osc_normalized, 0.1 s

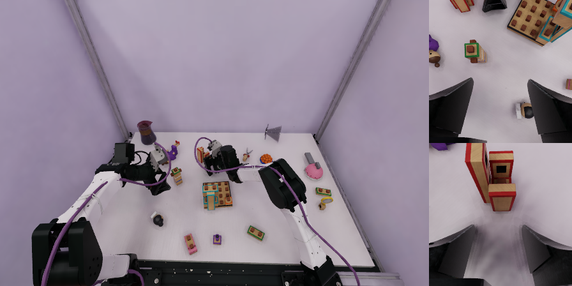R 511 50 22, 67 61 -42, 67 -74 0, 75. L 320 231 162, 46 -68 -58, -83 -55 -1, 85. Camera -126 16 825, 70 2 -71, 2 -100 -1

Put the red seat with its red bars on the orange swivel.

[0.001, -0.003, -0.001, 0.000, 0.000, 0.000, -0.73, 0.000, 0.000, 0.000, 0.000, 0.000, 0.000, -1.00]
